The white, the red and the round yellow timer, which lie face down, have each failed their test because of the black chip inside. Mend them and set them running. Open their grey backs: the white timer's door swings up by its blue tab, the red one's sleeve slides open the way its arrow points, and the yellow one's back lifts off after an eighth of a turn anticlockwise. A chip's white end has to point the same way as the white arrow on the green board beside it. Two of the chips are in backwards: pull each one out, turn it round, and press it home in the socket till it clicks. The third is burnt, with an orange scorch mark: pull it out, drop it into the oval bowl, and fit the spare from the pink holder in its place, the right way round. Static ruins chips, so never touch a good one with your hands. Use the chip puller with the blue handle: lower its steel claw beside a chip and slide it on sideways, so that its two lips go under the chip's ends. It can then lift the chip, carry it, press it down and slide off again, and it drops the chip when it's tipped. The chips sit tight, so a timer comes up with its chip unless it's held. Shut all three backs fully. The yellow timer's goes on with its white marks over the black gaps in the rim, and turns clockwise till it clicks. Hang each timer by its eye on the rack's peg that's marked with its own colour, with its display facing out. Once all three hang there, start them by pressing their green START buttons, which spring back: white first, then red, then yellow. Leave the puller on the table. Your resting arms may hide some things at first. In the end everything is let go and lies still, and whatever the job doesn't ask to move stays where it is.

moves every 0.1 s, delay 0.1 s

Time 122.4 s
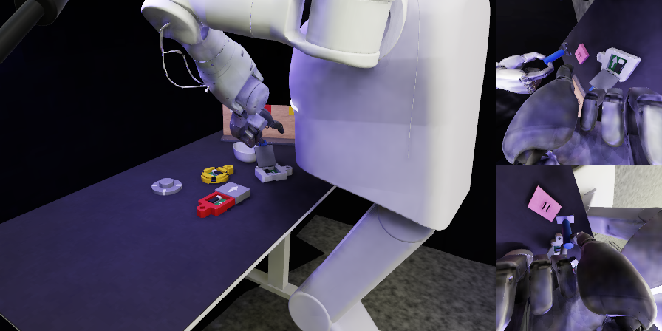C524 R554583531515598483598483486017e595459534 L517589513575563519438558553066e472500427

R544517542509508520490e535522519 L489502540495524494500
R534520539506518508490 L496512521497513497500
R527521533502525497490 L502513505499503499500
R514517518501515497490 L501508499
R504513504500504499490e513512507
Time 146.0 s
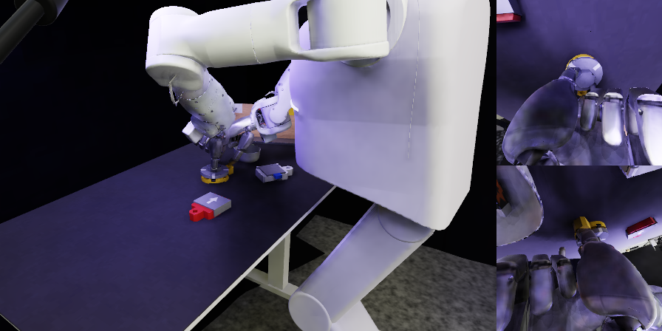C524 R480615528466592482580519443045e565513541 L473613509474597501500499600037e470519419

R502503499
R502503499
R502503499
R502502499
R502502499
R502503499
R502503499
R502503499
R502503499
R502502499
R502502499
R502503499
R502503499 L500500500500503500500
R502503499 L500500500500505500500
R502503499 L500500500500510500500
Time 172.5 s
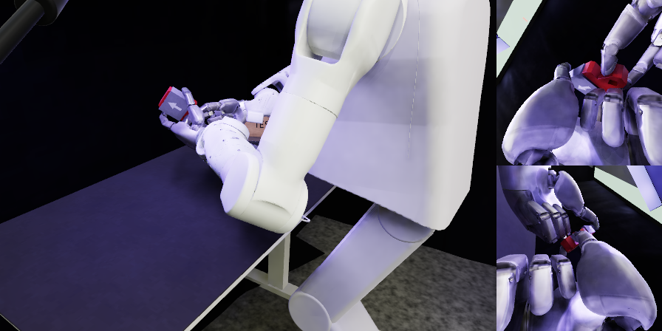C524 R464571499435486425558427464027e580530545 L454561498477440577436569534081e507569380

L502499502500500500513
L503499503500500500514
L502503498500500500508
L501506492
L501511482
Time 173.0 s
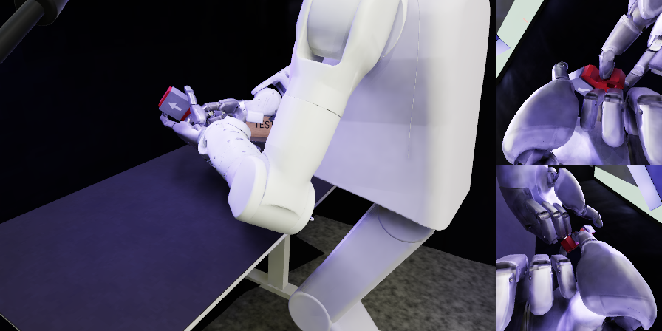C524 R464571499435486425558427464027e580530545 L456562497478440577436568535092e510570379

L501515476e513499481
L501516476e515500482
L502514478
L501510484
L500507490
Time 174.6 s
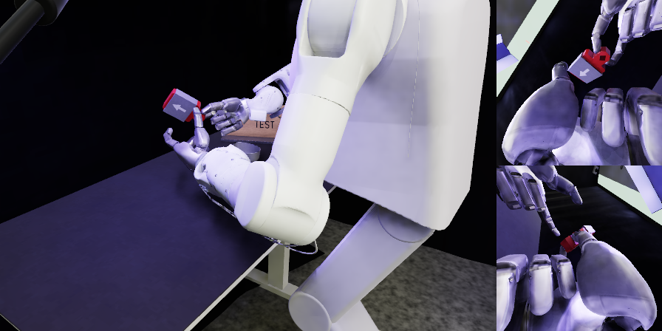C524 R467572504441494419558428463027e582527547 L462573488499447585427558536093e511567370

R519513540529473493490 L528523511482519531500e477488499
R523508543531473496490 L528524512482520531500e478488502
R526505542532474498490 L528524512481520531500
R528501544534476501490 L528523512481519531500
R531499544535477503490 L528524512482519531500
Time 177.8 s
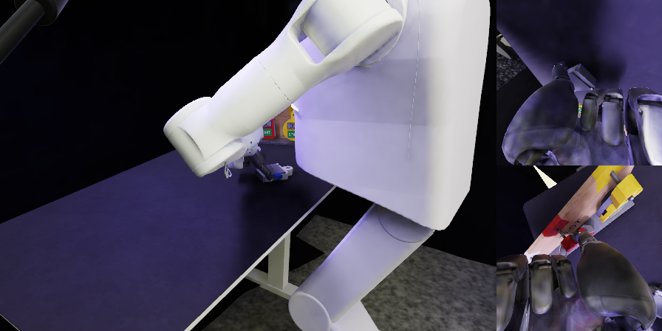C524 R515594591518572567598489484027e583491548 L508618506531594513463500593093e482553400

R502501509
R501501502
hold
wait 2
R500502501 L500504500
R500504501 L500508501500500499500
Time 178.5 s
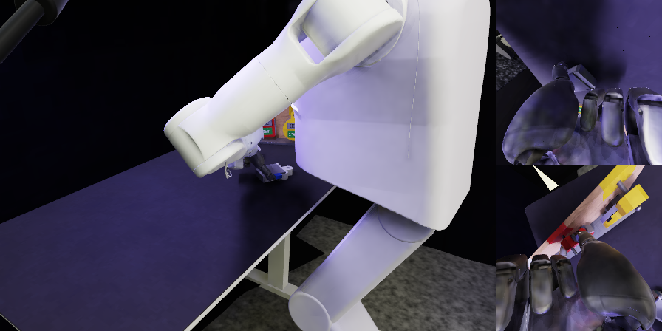C524 R516594595519572567598489484027e583492548 L509619506531594513463500593093e482553400

R500503501500500500514 L500510500
R501501501 L501509500
R501500500499500499506 L501505501500500500488
L501500501500500500488
R500499500500500500509 L501498501500500500482
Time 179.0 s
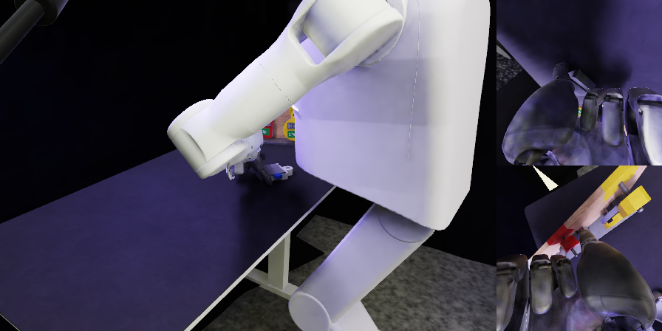C524 R516595595519572567598489485035e583493549 L509622507532594513463500593085e483554401

R500499500500500500510 L500498501499500500489
R500498496500500500506 L500498501499500500484
R499497492 L500498502500500500488
R497494483 L500499501500500500494
R495491474 L500500500500500500494
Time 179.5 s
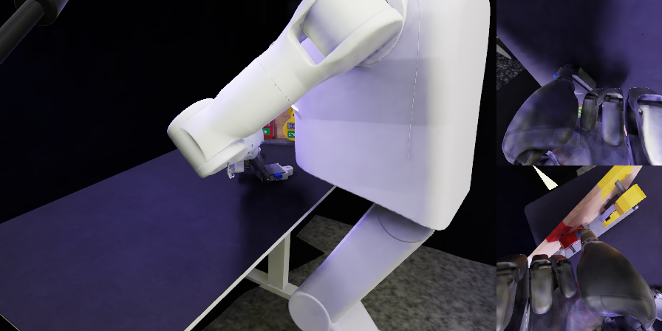C524 R516594593519572566598488485042e583491548 L509621507532594512463501593066e483554402

R495491474 L500496500500500500494
R496492477 L500492500500500500504
R497494484 L499485500
R498496490 L499479499
R499498496 L498478500
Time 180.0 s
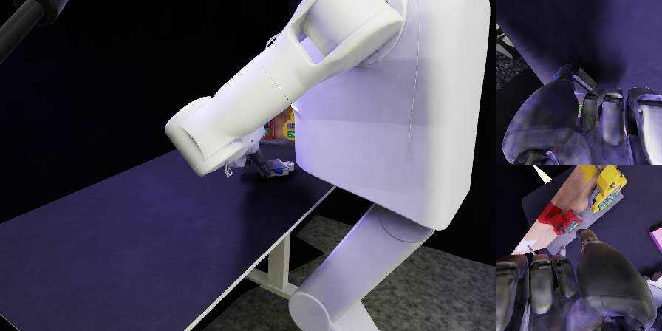C524 R514590581519572566598489485042e583487547 L510616507533594512463501593066e482553401

L498480500
L499486500
L499492499
L499497499
hold
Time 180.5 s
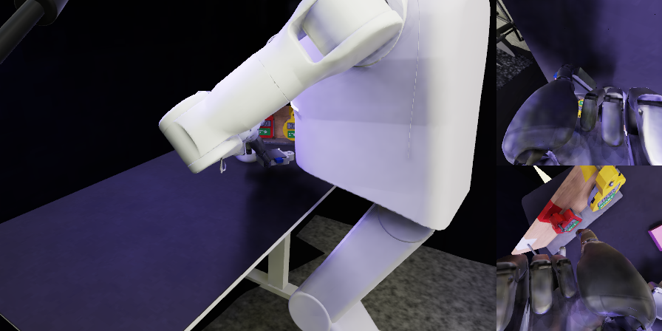C524 R514589581519572567598489485042e583487547 L510608507532594512463501593066e480550399

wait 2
R499501491496505501500 L498498500502501503500
R498502483491510501500 L497495499504503506500
R496505468482518501500 L495488498509506512500
R494506454474526502500 L493483497512508517500
R494505449470529501500 L495476495514511517500
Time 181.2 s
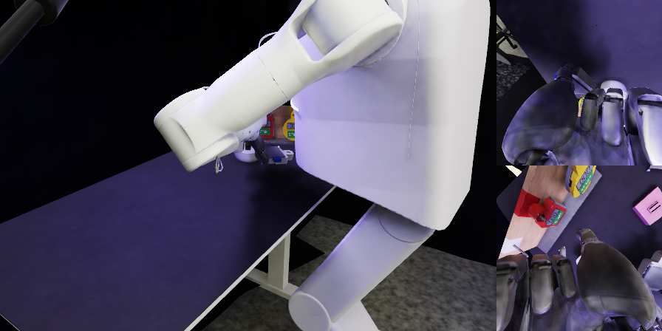C524 R512591570530584544593485466042e583489548 L508605507520596520470487595066e478548397

R495504450468529500500 L497469494515513515500
R496502452467527499506 L498463493514513511500
R498501454466526498506 L500460493513513508500e486470484
R500498457465525497505 L500458492513512504500e486467483
R501496459464525497500 L499456491512511502500
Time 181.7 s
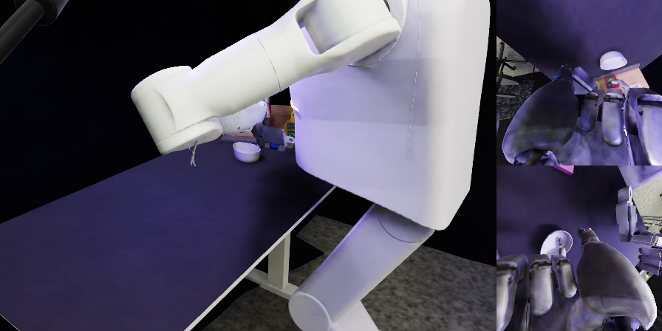C524 R510592542536588468566452442047e585498550 L507586504508590542498458591065e473537387

R503494461463523498500 L496458489513513501500
R506493463463522497500 L493459488516515500500
R508489465462520497500 L488463487517515500500
R510487466461518497500 L484466487518515501500e500482483
R513484468460517496500 L482473487517514501500e499486489
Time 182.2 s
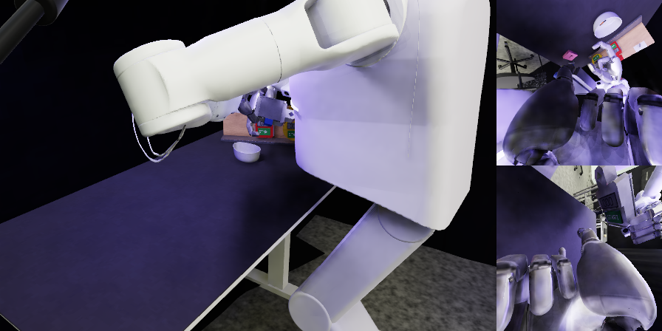C524 R512586521513539409542415469049e592508552 L504565498521575562521434572065e472527376

R515482469459515496500 L482479488516513501500
R517480470459514496505 L488487492511509501500
R519479471459514495505 L492492495506505501500
R519479474463512494500 L496496498503503500500
R518481477467510494500
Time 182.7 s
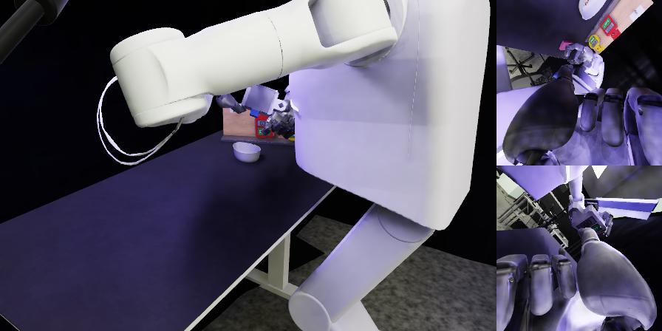C524 R520575504486464408534411529052e602518553 L497556493532562572533422552065e472524374

R512487485478507496500
R508493492487505498500
R503497497494502499500
hold
hold
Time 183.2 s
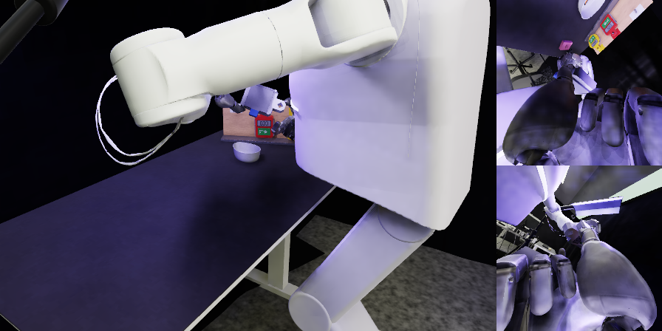C524 R525569498475440424534421552053e607522552 L497556493533561572533421552065e472524374

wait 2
R500498497
R500495494500501501500
R498491489
R497488485500502501500
R495488486
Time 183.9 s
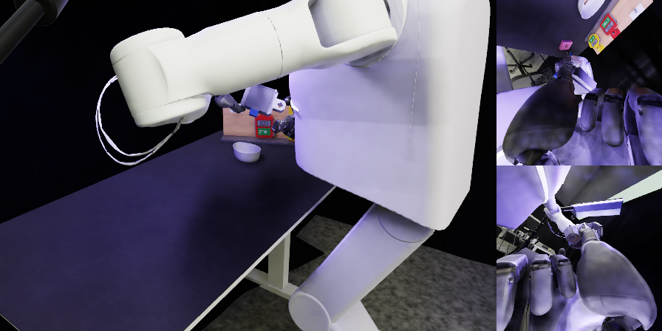C524 R525566494475439424535422552053e607521552 L497556493533561572533421552065e472524374

R495489487
R496492491
R497495495
R497498498501500500488
R497499500501500500488e503503499
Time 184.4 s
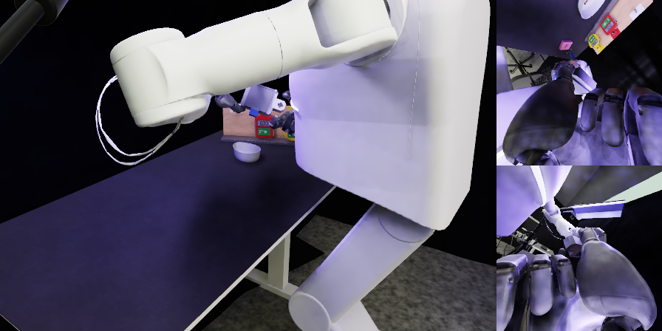C524 R523562489475439425535422551051e608520552 L497556493533561572533421552065e472524374

R498500500500500500481e503504499
R498501501500501500488
R497500501500500500483
R497500501500500500488
R498500500500500500491
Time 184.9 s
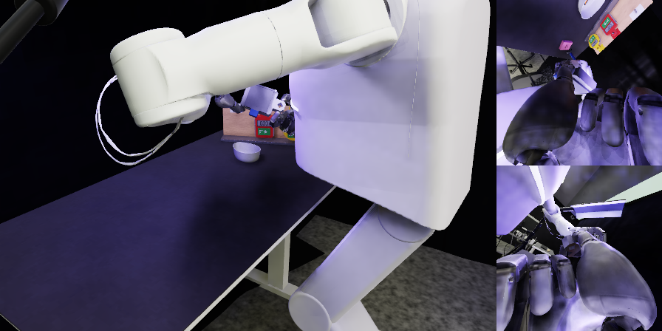C524 R522562489475440424535422551027e608521552 L497556493533561572533421552065e472524374

R499500500500501500492
R499500500500501500492
hold
hold
hold
L500500501500500500514
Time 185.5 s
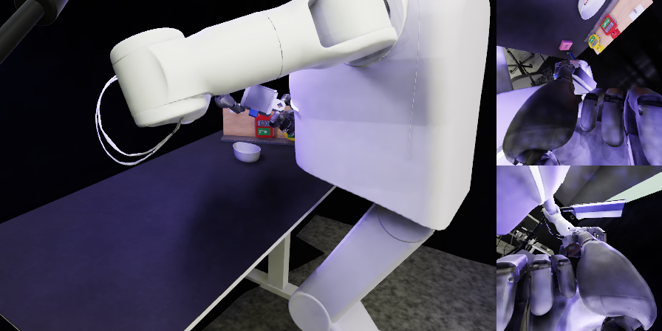C524 R522562489475440424535422551027e608521552 L497556493533561572533421552065e471524374

L499501502500500500507
L499501502500500500514
L498502501500499501511
L498503501500500501519
L498503501500500500515
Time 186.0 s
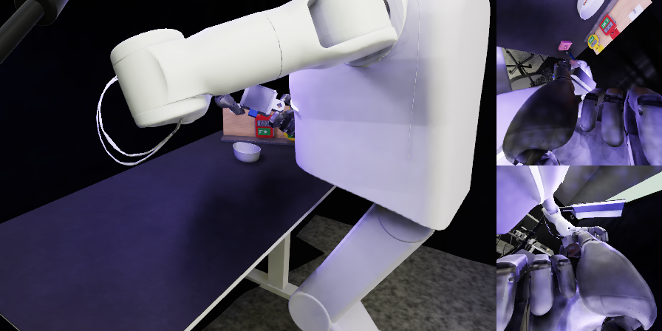C524 R521562489475440424536421551027e608521552 L497557494532561572533421552083e471524374

L498499497500500500508
L497496493
L495489485
L493484478
L493484477
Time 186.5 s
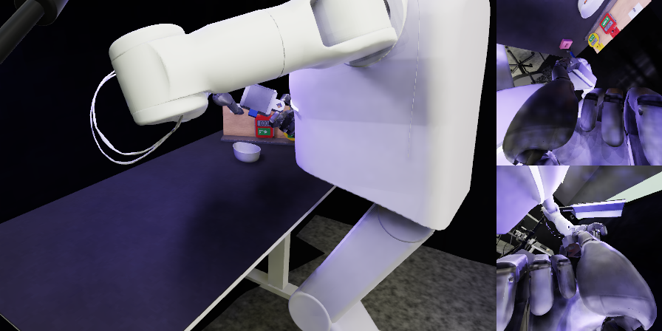C524 R521562489475440424536421551027e608521552 L495552488533561572533421551092e473521370

L494486479e506483481
L495491486e504487487
L496494492
L498498496
L498500498
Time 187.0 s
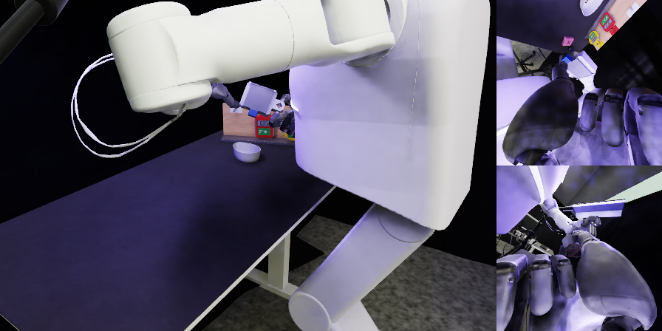C524 R521562489475440424536421551027e607521552 L494548482533561572533421551093e475516363

hold
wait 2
R492495505498503501490
R484491509496506502490
R468482518492513504490
R454475526489519506490
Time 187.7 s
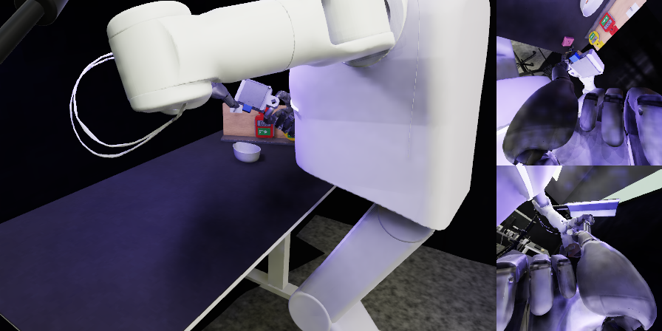C524 R515559493470435430542425551027e606522552 L494548482533561572533421551093e475516363

R450474532486522506490
R451474537482523506490
R456479543477525506490
R461482547473526505490
R469492551470525503490
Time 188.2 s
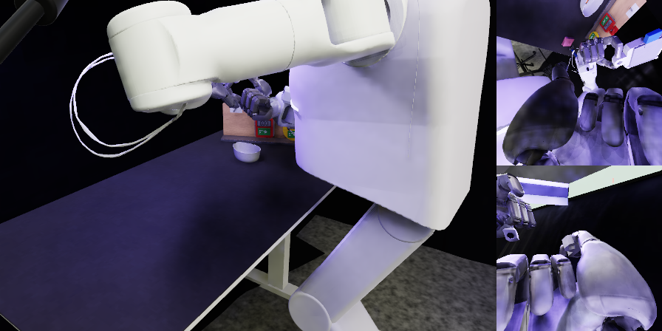C524 R488545517455412482574452547027e595530549 L493548482532561572534421551093e475516363

R474499555468525502490e488529487
R481510557466525501490e491532484
R487518558465525501490
R493526554464523502490
R497532552463521504490
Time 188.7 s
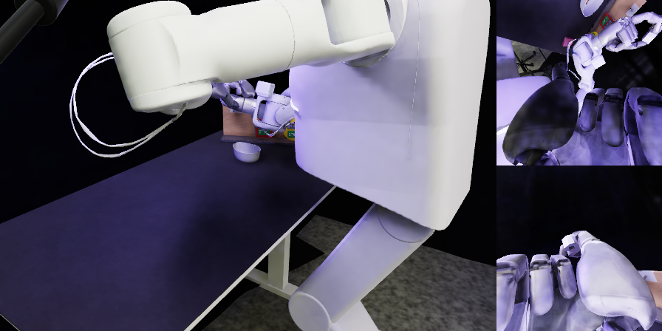C524 R479550546465421551593478530027e588542542 L493548482532561572534421551093e475516363

R500539549462521504490e491530476
R502541545463521504490e490530474
R506550537461518505490
R507552530461516507490
R509555525461516507490
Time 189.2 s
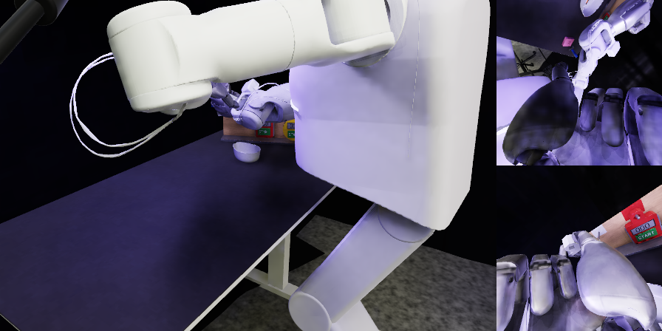C524 R481574571500479598600498500026e582555531 L493548482532561572534421551093e475516363

R509555521460515508490
R507535521475509506490e495509486
R505515522490504503490e497503494
R503506517496502501490
R501499511
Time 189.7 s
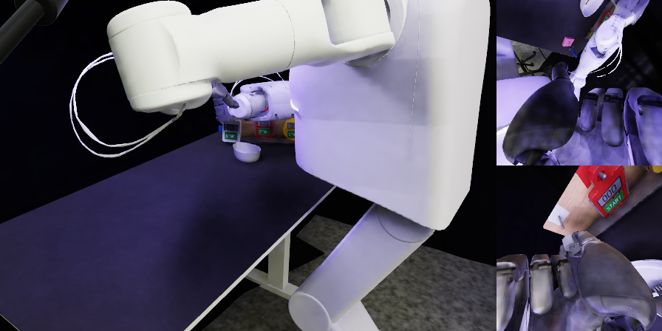C524 R486594583518527595598502481026e579559524 L493548482532561572534421551093e475516363

R499498505
R499499502
R499498501
R499498500
hold
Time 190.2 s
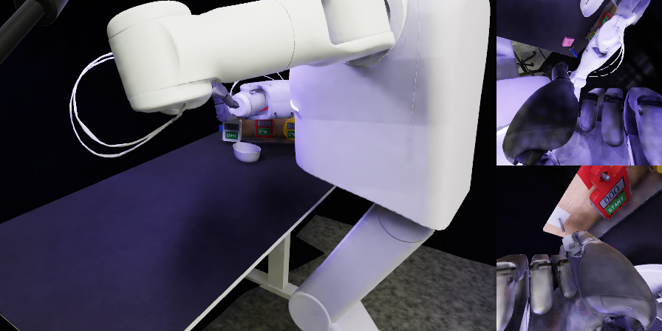C524 R486594585518527595598502480026e579559525 L493548482532561572534421551093e475516363

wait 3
R500499506501499500490
R500499511
R501499513501500500490
R501499512
R502500513
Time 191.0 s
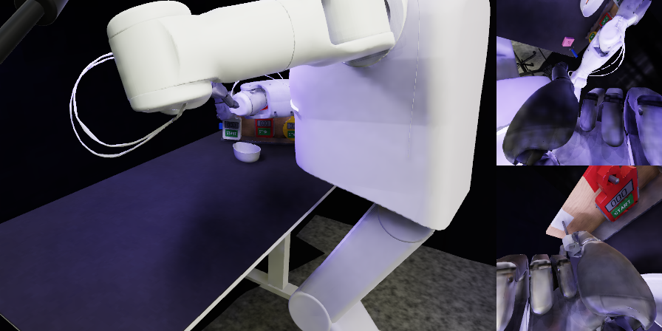C524 R486593589517525595598503482026e579558525 L493548482532561572534421551093e475516363

R503500514
R503501515
R500500500
R500500500
R500502504
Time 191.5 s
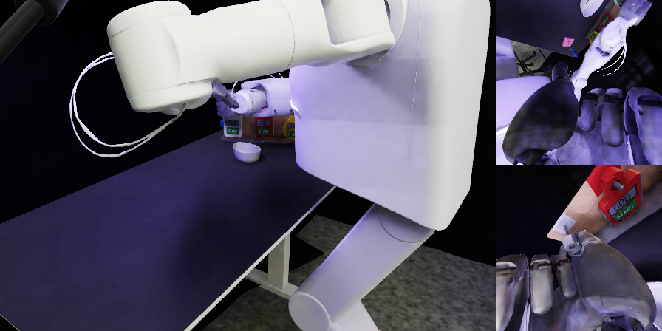C524 R486593592517525595598503481026e579557526 L493548482532561572534421551093e475516363

R501500505
R499499500
hold
hold
hold
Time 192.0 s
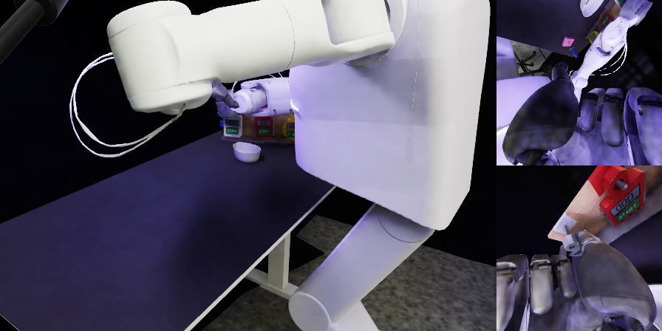C524 R486593593517525595598503482026e578557526 L493548482532561572534421551093e475516363

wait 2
R502501500501500500490
R503501501
R503501507
R502500512
R502499514
R502499514
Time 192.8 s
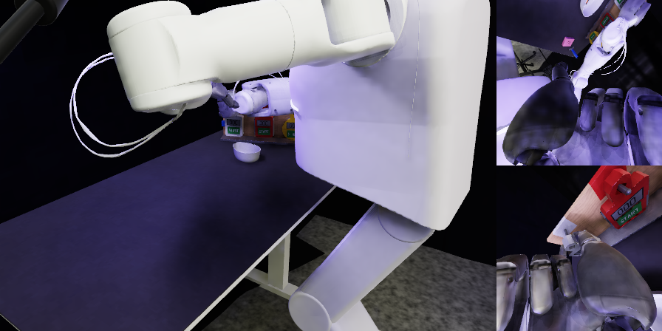C524 R487593597517525595598503482026e578557527 L493548482532561572534421551093e475516363

R501499508
R500499502
hold
hold
R500501503
R500501505
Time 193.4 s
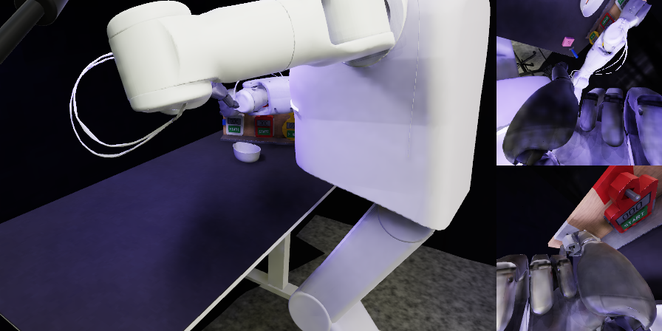C524 R488593600517524595598503482026e578556528 L493548482532561572534421551093e475516363

R500502503
R500504501
R500502500500499500514
hold
R500500500499500500507
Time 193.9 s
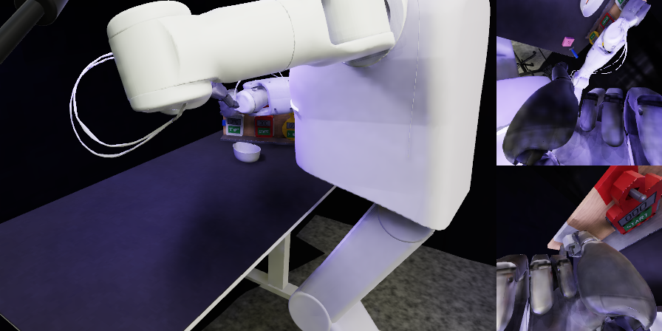C524 R488593601517524596598503482031e578556528 L493548482532561572534421551093e475516363

R501500500
R501499500500500499510
R501500500500500499510
R500500495500500500505
R499501491
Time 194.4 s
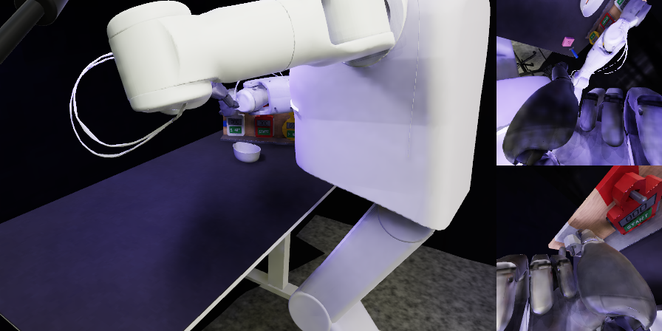C524 R488593601516524596598503482042e578556528 L493548482532561572534421551093e475516363

R498502482
R496501474
R495502473
R496502476
R498502483
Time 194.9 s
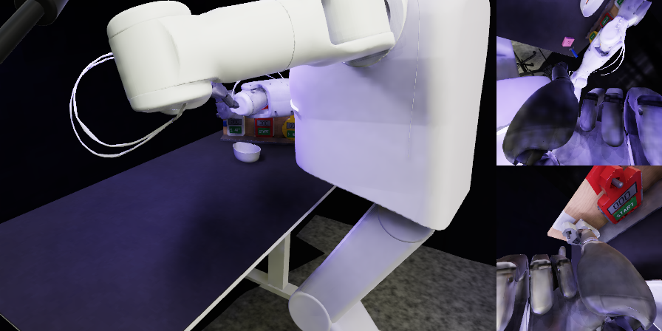C524 R486593589516524596598504482042e579558526 L493548482532561572534421551093e475516363

R499502490
R499501495
R500501498
hold
hold
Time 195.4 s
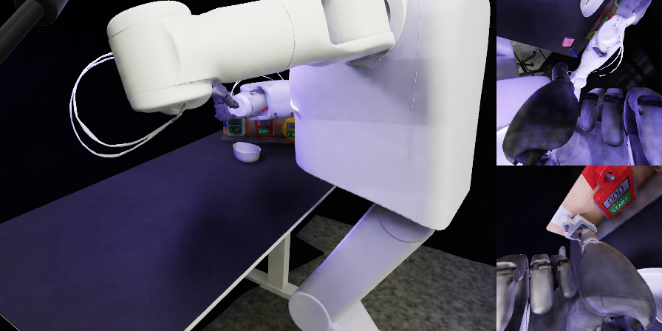C524 R485593586516524596598503483042e579559525 L493548482532561572534421551093e475516363

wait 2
R507508499497504501514
R512515499494507503514
R524531498487514507540
R535543498481521510535
R531537501484518508520
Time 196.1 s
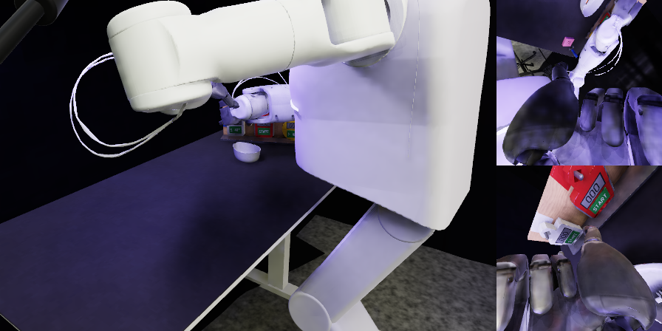C524 R493603586529540587594507466079e580562521 L493548482532561572534421551093e475516363

R523527504489513506507e500512482
R512513506494506504500e498508485
R503505504
R500500503
hold
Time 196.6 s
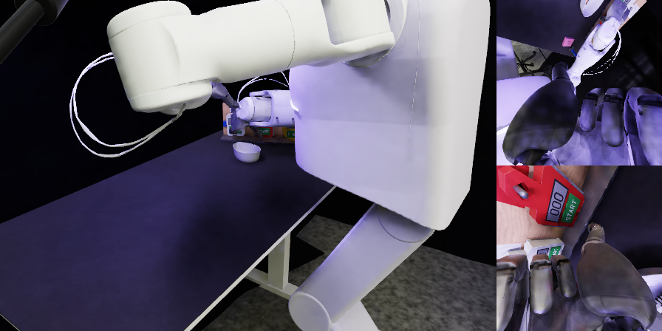C524 R502612588538554575587508451092e580566515 L493548482532561572534421551093e475516363

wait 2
R500500502
R500500504
R501500504
R501500504
R501501504
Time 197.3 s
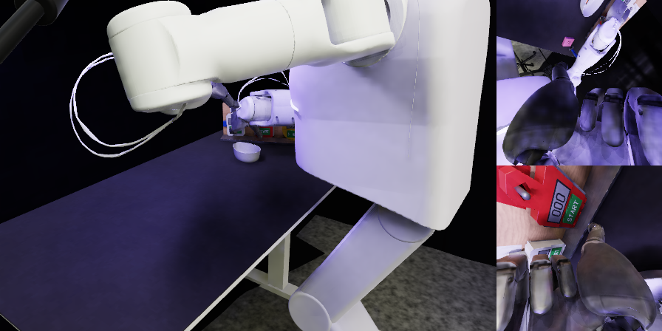C524 R502612590538554575587508451092e580566516 L493548482532561572534421551093e475516363

R500500504
R500500503
R500500503e497501496
R501500503e497501496
R500501501501500499500
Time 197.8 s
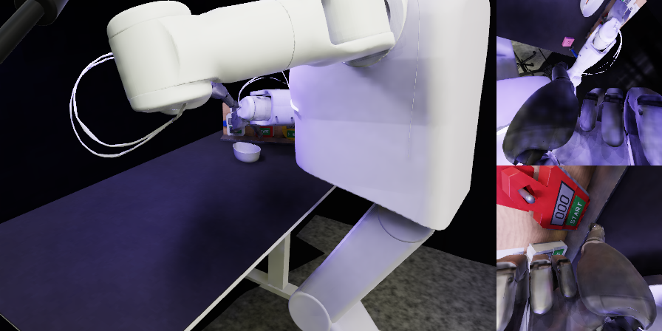C524 R502612591538554575587508451092e579565516 L493548482532561572534421551093e475516363

R501501503
R500500504
R501500504
R501500503
R501500502
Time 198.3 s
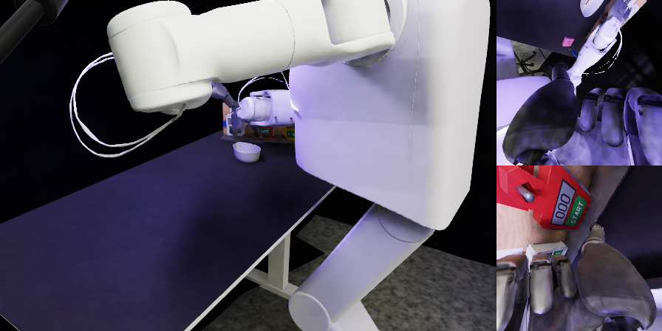C524 R502613592538553576587508451092e579565515 L493548482532561572534421551093e475516363

R502500502
R502499502
R502499502
R502500502
R502500502
R502499501
R502499501
R502500502
R501500502
hold
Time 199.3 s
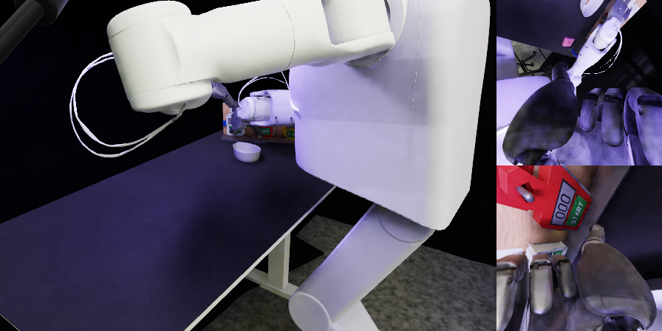C524 R502613593538553576587508451092e579565516 L493548482532561572534421551093e475516363

hold
hold
R501499498
R500499495
R500500486
R499501479
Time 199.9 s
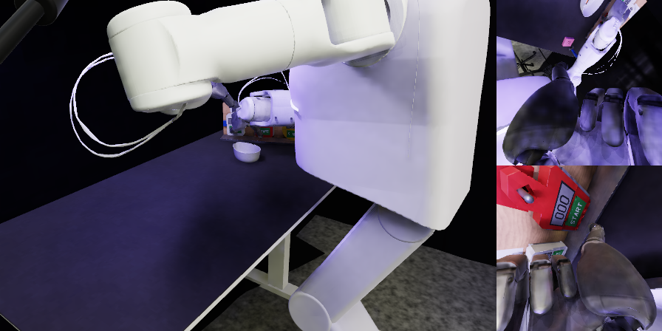C524 R502612591538553576587508451092e580566515 L493548482532561572534421551093e475516363

R518501481
R538499485
R553501488
R558500489499500500500
R544501495
